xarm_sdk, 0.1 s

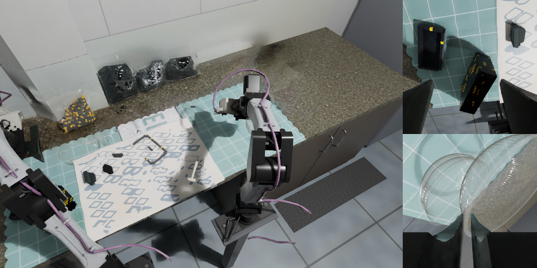R 301 -442 160, 48 -31 -82, 69 -44 57, 9. L 417 370 210, 33 -6 -94, -16 -99 1, 86. Camera -218 61 901, 55 -28 -79, -45 -89 0
right.set_servo_cartesian([300.7, -441.9, 160.4, 145.0, 0.2, 57.5])
right.set_gripper_position(85)
left.set_servo_cartesian([416.5, 370.2, 210.5, 179.4, -19.5, -8.8])
left.set_gripper_position(841)

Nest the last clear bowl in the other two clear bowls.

right.set_servo_cartesian([256.4, -465.6, 156.4, 145.4, 0.8, 47.5])
right.set_gripper_position(0)
left.set_servo_cartesian([416.4, 370.0, 210.5, 179.4, -19.6, -8.8])
left.set_gripper_position(849)
